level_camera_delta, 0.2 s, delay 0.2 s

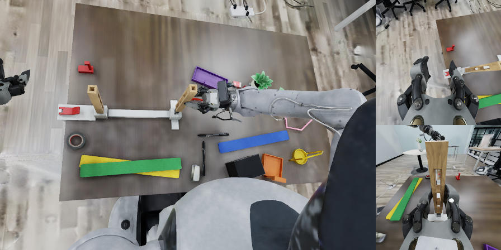R 176 678 275, -100 -1 -6, -6 0 100, 28. L -300 605 275, 10 56 82, 99 0 -12, 47. Camera 875, 25 94 25, 97 -26 0

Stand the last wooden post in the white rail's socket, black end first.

R500517500500501499472 L500500500500500500501
